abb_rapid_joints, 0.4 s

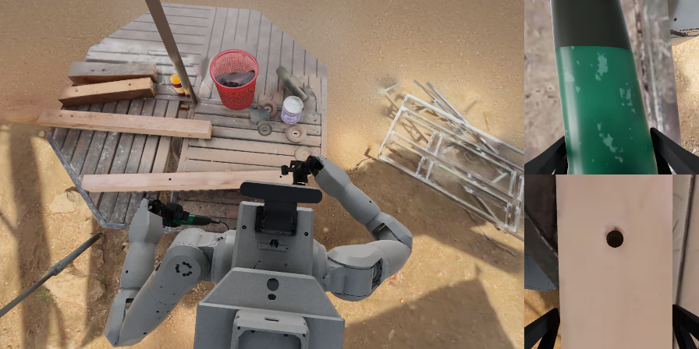R joints -21 -46 49 109 17 -35 71, 426 -96 65, -5 37 -93, 99 14 0, 89. L joints -50 30 30 -120 -29 -15 88, 158 430 42, -8 -34 -94, -99 10 5, 60. Camera -2 31 1299, 33 2 -94, 11 -99 2
T_ROB_R: MoveAbsJ [-20.8,-45.5,48.7,109.3,16.5,-35.1,70.5], vmax, fine, tool0;
T_ROB_R: g_MoveTo 88.9;
T_ROB_L: MoveAbsJ [-50.1,30.4,29.8,-120.2,-29.1,-14.6,88.0], vmax, fine, tool0;
T_ROB_L: g_MoveTo 59.7;

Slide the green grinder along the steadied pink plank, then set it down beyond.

T_ROB_L: MoveAbsJ [-50.0,30.7,30.5,-120.7,-28.5,-13.1,89.0], vmax, fine, tool0;
T_ROB_L: g_MoveTo 40.0;
